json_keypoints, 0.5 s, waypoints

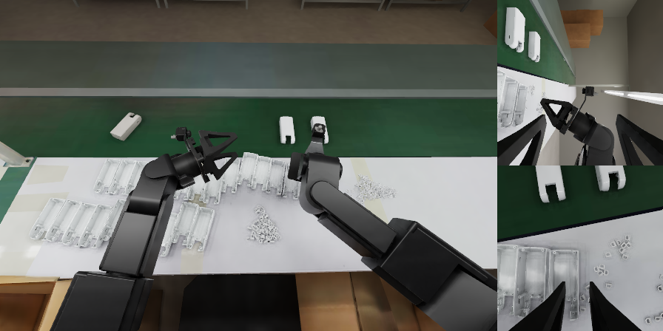R 516 -134 87, 50 -9 -86, -19 -98 0, 24. L 515 60 186, 49 -87 -1, 0 -1 100, 73. Base. Camera 217 28 609, 51 -1 -86, 1 -100 2
{"right": {"points": [456.7, -122.7, 190.7, 520.4, -112.4, 87.1, 512.1, -155.8, 87.1]}, "left": {"points": [455.6, 164.6, 186.8, 514.6, 59.8, 232.7, 514.8, 60.5, 139.6]}, "base": [0.0, 0.0, 0.000]}

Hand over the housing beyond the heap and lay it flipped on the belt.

{"right": {"points": [456.2, -123.7, 175.7, 520.4, -112.3, 72.4, 512.4, -157.2, 72.6]}, "left": {"points": [455.7, 164.5, 186.8, 514.6, 59.7, 233.0, 514.8, 60.4, 139.4]}, "base": [0.0, 0.0, 0.001]}
